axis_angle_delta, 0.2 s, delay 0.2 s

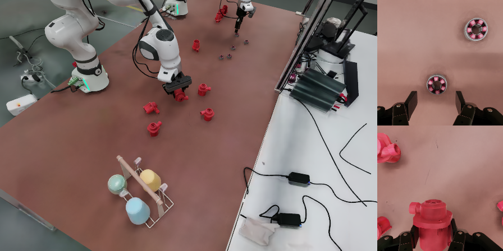R 499 -431 94, 13 13 -98, -66 -73 -18, 50. L 543 474 52, 1 0 -100, 4 -100 0, 57. Camera 853 -1126 859, -22 56 -80, 89 44 6

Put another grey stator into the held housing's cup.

right position: -0.3 7.4 2.6; rotation: 0.58 0.63 -0.52 14.8; gripper: 1.0
left position: 0.9 0.1 -2.7; rotation: -0.58 0.70 -0.42 0.3; gripper: 5.8
